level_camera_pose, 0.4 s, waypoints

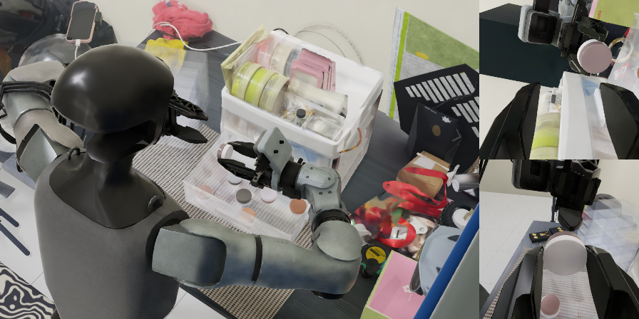R -18 869 660, -89 8 46, 46 -3 89, 29. L -64 849 700, 86 -4 -52, -6 98 -17, 44. Camera 1093, 0 80 60, 100 0 0
R495717415411508546546497589029 L484712425586496448494598483044

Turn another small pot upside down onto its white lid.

R495715416414501551551501586018 L484715423586500448495599491044
